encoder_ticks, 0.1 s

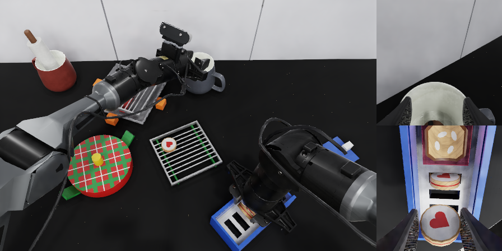R joints 35 82 -53 4 63 84, 193 -150 84, 2 7 -100, -76 -64 -6, 36. L joints -31 137 -116 -47 12 48, 572 -56 107, 69 -59 -42, -62 -78 6, 47. Camera 16 -37 628, 56 0 -83, 1 -100 0
2444,2977,1448,2095,2760,3008,36,1696,3608,732,1517,2185,2599,47

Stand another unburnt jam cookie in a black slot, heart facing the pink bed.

2447,3014,1488,2102,2708,3011,34,1696,3608,732,1517,2185,2599,47
